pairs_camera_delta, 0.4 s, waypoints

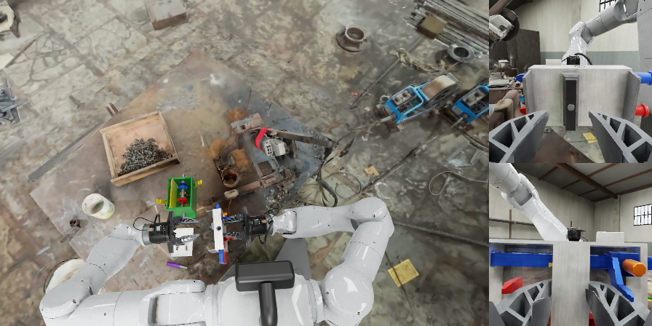R -79 245 980, -98 2 -21, -11 -90 41, 32. L -179 244 975, 99 -10 5, 11 91 -41, 39. Camera 1213, -1 -41 -91

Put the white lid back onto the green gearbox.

R: position x=+2 y=-7 z=-4 rotation rx=+0.1 ry=-2.4 rz=+2.0 grip=-32 | L: position x=+3 y=+0 z=-1 rotation rx=+0.7 ry=+1.1 rz=-0.4 grip=+1
